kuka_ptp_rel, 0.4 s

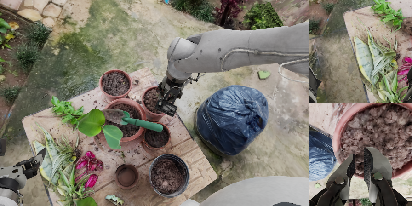R joints 28 -77 -62 -73 -52 -48 -12, 461 -155 135, -9 11 -99, 79 61 -1, 11. L joints 84 -85 -118 -117 60 -35 -69, 452 345 229, 79 -23 -58, -27 -96 1, 121. Camera 191 177 890, 32 -33 -89, -47 -87 15

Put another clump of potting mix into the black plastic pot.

R: PTP_REL {A1 4.00, A2 -2.56, A3 -4.22, A4 -1.25, A5 2.42, A6 1.09, A7 -3.42}
R: GRIP(4.6)
